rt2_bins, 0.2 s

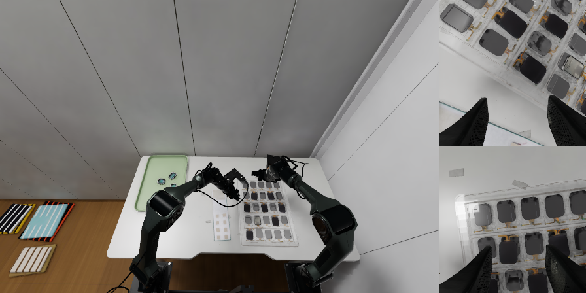R 407 -186 170, 37 5 -93, -10 -99 -9, 45. L 340 -34 128, 5 -53 -85, -81 -52 27, 48. Camera -78 52 977, 65 0 -76, 1 -100 1

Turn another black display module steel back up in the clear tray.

0 124 133 114 125 144 129 139 137 137 134 123 134 144 136
